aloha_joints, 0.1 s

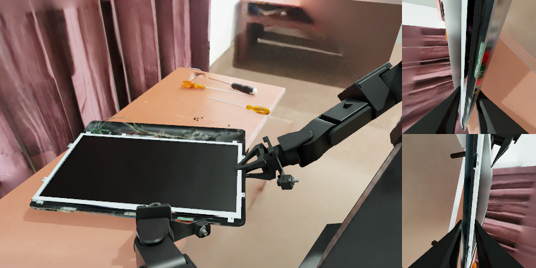R joints -32 31 81 -102 42 8 28, 369 15 29, 66 64 -38, 28 26 92, 24. L joints 12 -50 -39 88 -49 -1 19, 436 249 28, 66 -65 -37, -26 27 -93, 27. Camera 41 583 573, 52 -65 -56, -78 -63 0
[0.209, -0.879, -0.684, 1.527, -0.853, -0.009, 0.340, 0.27, -0.558, 0.542, 1.419, -1.774, 0.738, 0.143, 0.481, 0.24]

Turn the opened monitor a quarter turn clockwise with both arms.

[0.302, -0.861, -0.680, 1.435, -0.850, 0.052, 0.494, 0.05, -0.505, 0.447, 1.432, -1.829, 0.751, 0.174, 0.607, 0.06]
